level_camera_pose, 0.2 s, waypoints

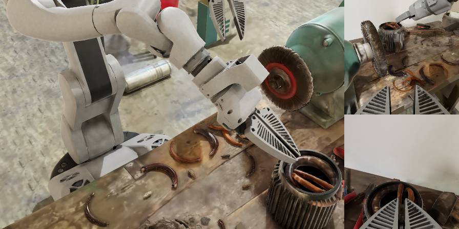R 229 613 536, 71 53 -47, -56 0 -83, 7. L 155 590 926, 13 56 -82, -99 0 -16, 39. Base. Camera 770, 0 69 73, 100 0 0
R557653384571553453444500417007 L539647481513556418401500484039 B500500500

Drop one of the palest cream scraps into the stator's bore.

R560653384571553453444500417000 L539648481514555418401500484040
